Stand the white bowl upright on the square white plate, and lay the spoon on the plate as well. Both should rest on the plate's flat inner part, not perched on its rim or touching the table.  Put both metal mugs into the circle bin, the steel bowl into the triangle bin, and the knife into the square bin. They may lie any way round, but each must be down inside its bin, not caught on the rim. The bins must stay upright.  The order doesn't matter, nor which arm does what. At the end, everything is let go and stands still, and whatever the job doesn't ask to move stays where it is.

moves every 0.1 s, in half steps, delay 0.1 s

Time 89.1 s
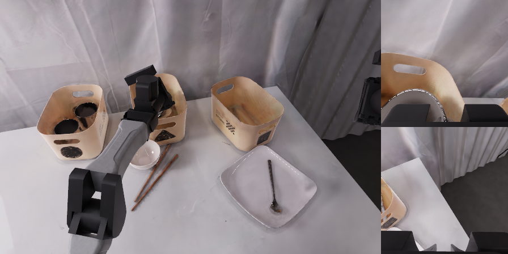C546 R606612363520567571596501472021 L480639422514524596590457498008

L489552504492496498530
L489550504492498498530
L491550504494498501527
L491548504494498499505
L491550504494498501500
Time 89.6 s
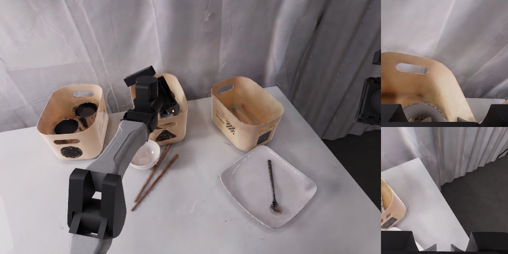C546 R606612363520567571596501472021 L479640422513524596590456499039

L493550503492498500500
L494548501492498500500
L496534499494498501500
L498510498
L500496498
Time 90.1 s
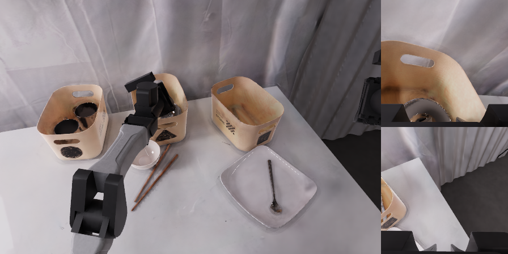C546 R606612363520567571596501472021 L478647423513527596590456501037

L500494498
L500494498
L500494498
L501494496
L503494496
L502494498
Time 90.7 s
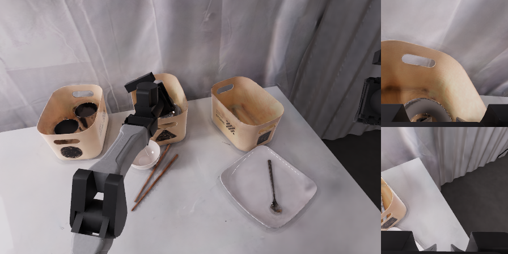C546 R606612363520567571596501472021 L478648423512527595590456502037

L502484498
L502482500
L502484500
L502484500
L502484500
L502484500
L500462490
L498440479
L495420466499506504500
L494404460496510509500
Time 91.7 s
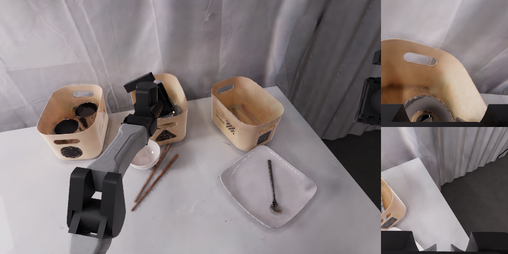C546 R606612363520567571596501472021 L478645421512529595590456502037

L484412448491516514500
L473436433484520519500
L458472424476520519500
L447498422472518519500
L445518421468518518500
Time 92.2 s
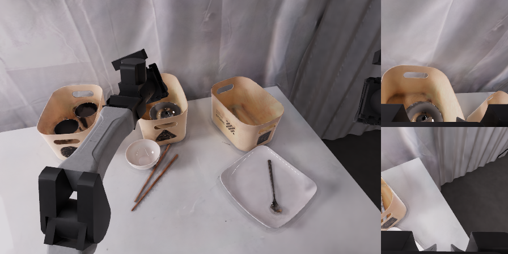C546 R606612363520567571596501472021 L474623411516531594592462497037

L461532439472516515500
L466538436471518512495
L466540428471518512495
L458538416467518514500
L462528435476514509500
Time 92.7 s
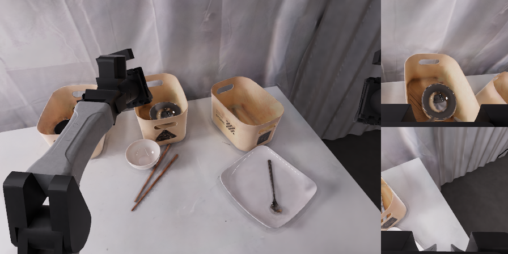C546 R606612363520567571596501472021 L464623399519546587595469496031

L461532439476514509500
L462550437474516509500
L458568428467518510500
L467564440472516507500
L467566444474514507500
